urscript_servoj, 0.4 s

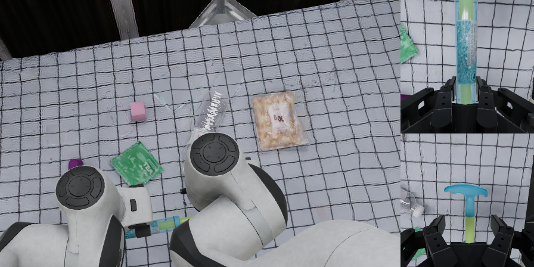R joints 13 -10 17 -154 5 145 72, 352 -48 142, 0 0 -100, -100 1 0, 68. L joints -1 -11 -17 -163 -6 152 33, 348 147 109, 0 0 -100, -100 0 0, 28. Camera 121 15 1109, 38 -7 -92, -18 -98 0
servoj([0.2349, -0.1674, 0.3042, -2.6919, 0.0794, 2.5314, 1.2596]) # right
rq_move(51) # right
servoj([-0.0165, -0.1893, -0.2980, -2.8373, -0.1088, 2.6539, 0.5718]) # left
rq_move(171) # left

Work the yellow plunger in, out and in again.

servoj([0.2384, -0.2236, 0.2889, -2.6962, 0.0970, 2.4766, 1.2306]) # right
rq_move(0) # right
servoj([-0.0068, -0.1895, -0.3077, -2.8366, -0.1123, 2.6532, 0.4868]) # left
rq_move(254) # left
